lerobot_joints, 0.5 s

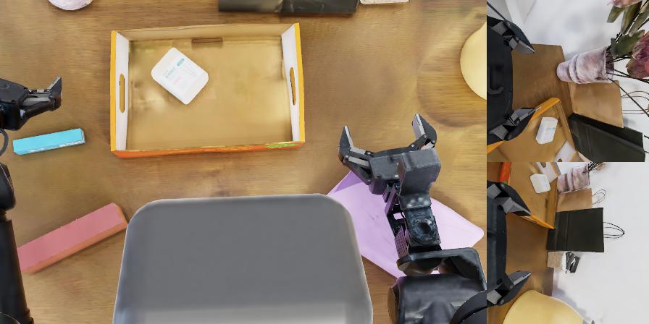R joints 40 -8 0 -118 -5 2 4, 357 -225 149, 95 14 -27, 15 -99 0, 107. L joints 11 11 16 -115 -12 47 -43, 452 330 141, 76 -26 -60, -32 -95 0, 106. Camera 85 -6 1082, 21 -1 -98, -2 -100 0
{"right_j1.pos": 39.6, "right_j2.pos": -8.2, "right_j3.pos": -0.1, "right_j4.pos": -118.2, "right_j5.pos": -5.3, "right_j6.pos": 2.1, "right_j7.pos": 4.1, "right_grip.pos": 100, "left_j1.pos": 10.5, "left_j2.pos": 10.6, "left_j3.pos": 15.9, "left_j4.pos": -115.0, "left_j5.pos": -11.7, "left_j6.pos": 46.8, "left_j7.pos": -42.7, "left_grip.pos": 99}

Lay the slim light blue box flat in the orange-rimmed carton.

{"right_j1.pos": 39.6, "right_j2.pos": -8.2, "right_j3.pos": -0.1, "right_j4.pos": -118.2, "right_j5.pos": -5.3, "right_j6.pos": 2.1, "right_j7.pos": 4.1, "right_grip.pos": 100, "left_j1.pos": 12.4, "left_j2.pos": 27.6, "left_j3.pos": 8.1, "left_j4.pos": -112.6, "left_j5.pos": -8.3, "left_j6.pos": 45.2, "left_j7.pos": -48.0, "left_grip.pos": 83}
